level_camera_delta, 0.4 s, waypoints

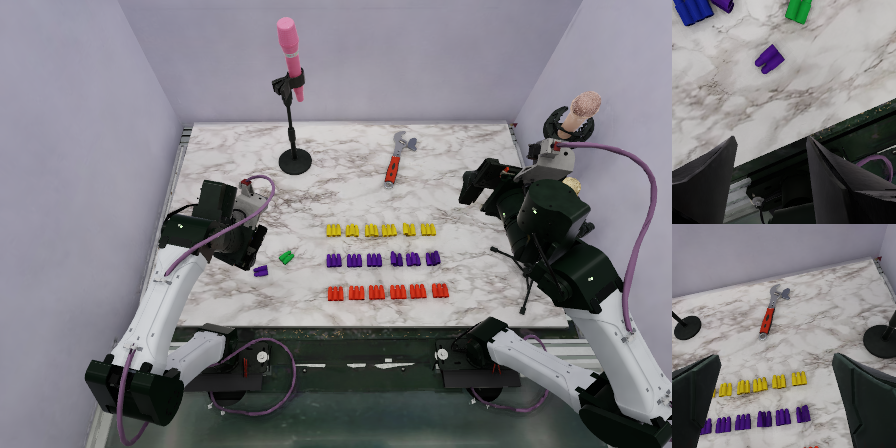R 291 544 420, 3 15 99, 98 18 -6, 87. L -212 766 366, 19 89 41, 90 2 -44, 51. Camera 947, 0 86 51, 100 0 0

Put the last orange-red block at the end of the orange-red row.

R500500500500500500501 L455488500501494498501
